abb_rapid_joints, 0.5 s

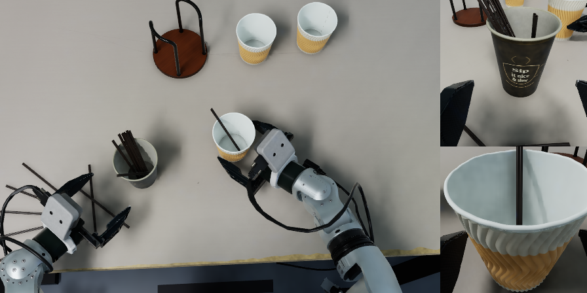R joints -41 -39 46 30 45 -7 27, 379 -46 38, 60 76 -26, 78 -62 -1, 81. L joints 4 29 14 -14 -19 15 -50, 276 168 71, 74 -62 -25, -64 -77 1, 81. Camera 65 -18 939, 32 0 -95, 1 -100 0
T_ROB_R: MoveAbsJ [-40.9,-38.9,45.7,29.8,45.2,-6.8,26.9], vmax, fine, tool0;
T_ROB_R: g_MoveTo 81.1;
T_ROB_L: MoveAbsJ [3.9,28.9,14.3,-13.8,-19.2,14.7,-49.7], vmax, fine, tool0;
T_ROB_L: g_MoveTo 81.2;

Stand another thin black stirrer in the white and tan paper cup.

T_ROB_R: MoveAbsJ [-41.0,-38.9,45.9,29.1,45.2,-6.6,26.7], vmax, fine, tool0;
T_ROB_R: g_MoveTo 75.7;
T_ROB_L: MoveAbsJ [4.0,35.4,16.1,-18.4,-19.9,17.0,-53.0], vmax, fine, tool0;
T_ROB_L: g_MoveTo 75.9;
